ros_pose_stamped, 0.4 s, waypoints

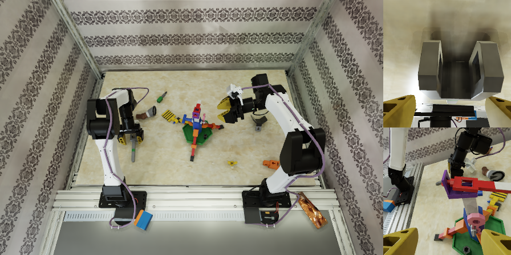R 297 -113 250, -3 94 -34, 95 -8 -31, 57. L 267 303 36, -58 -4 -81, 8 -100 -1, 64. Camera -173 -11 966, 49 2 -87, 0 -100 -2
right_pose: {position: {x: 0.2971, y: -0.1129, z: 0.2503}, orientation: {x: -0.658, y: -0.485, z: -0.326, w: 0.475}}
right_gripper: {position: 0.0568}
left_pose: {position: {x: 0.2671, y: 0.3033, z: 0.0359}, orientation: {x: 0.951, y: 0.040, z: -0.308, w: 0.008}}
left_gripper: {position: 0.0639}

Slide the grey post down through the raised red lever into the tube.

right_pose: {position: {x: 0.2970, y: -0.1127, z: 0.2506}, orientation: {x: -0.658, y: -0.488, z: -0.322, w: 0.475}}
right_gripper: {position: 0.0569}
left_pose: {position: {x: 0.2931, y: 0.3013, z: 0.0219}, orientation: {x: 0.972, y: 0.041, z: -0.231, w: 0.009}}
left_gripper: {position: 0.0648}
